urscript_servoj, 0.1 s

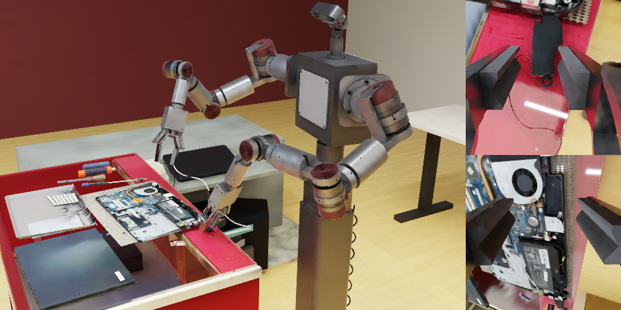R joints 157 -73 -96 -75 34 115 108, 519 -209 116, 33 28 -90, -92 -11 -37, 51. L joints 25 57 -19 -91 -68 61 -6, 470 163 20, 21 -46 -86, -90 -43 1, 32. Camera 936 1677 839, -32 -88 -34, -94 34 0
servoj([2.7453, -1.2750, -1.6753, -1.3088, 0.5916, 2.0062, 1.8933]) # right
rq_move(97) # right
servoj([0.4388, 1.0018, -0.3279, -1.5882, -1.1815, 1.0564, -0.1100]) # left
rq_move(157) # left

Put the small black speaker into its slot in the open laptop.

rq_move(101) # right
servoj([0.4430, 1.0087, -0.3234, -1.5852, -1.1774, 1.0511, -0.1061]) # left
rq_move(186) # left
